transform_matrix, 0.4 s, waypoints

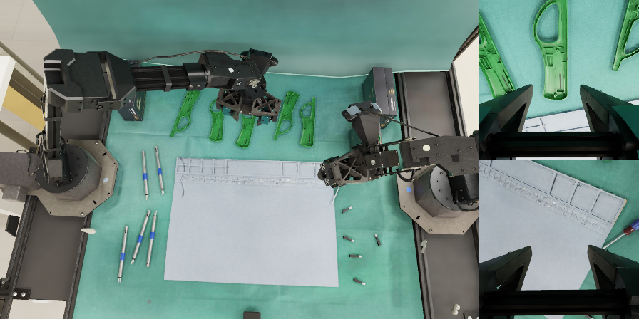R 9 -166 148, 13 43 -89, 38 -85 -35, 59. L 168 27 68, 0 -1 -100, -21 -98 1, 49. Camera -236 27 890, 33 2 -94, 5 -100 0
right matrix: 0.914 0.382 0.134 0.009 0.294 -0.854 0.429 -0.166 0.279 -0.353 -0.893 0.148; gripper: 0.059
left matrix: 0.978 -0.208 -0.001 0.168 -0.208 -0.978 -0.009 0.027 0.001 0.009 -1.000 0.068; gripper: 0.049

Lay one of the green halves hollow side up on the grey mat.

right matrix: 0.972 0.200 0.123 0.086 0.167 -0.958 0.233 -0.155 0.164 -0.206 -0.965 0.126
left matrix: 0.982 -0.187 -0.002 0.171 -0.187 -0.982 0.000 0.029 -0.002 0.001 -1.000 0.034
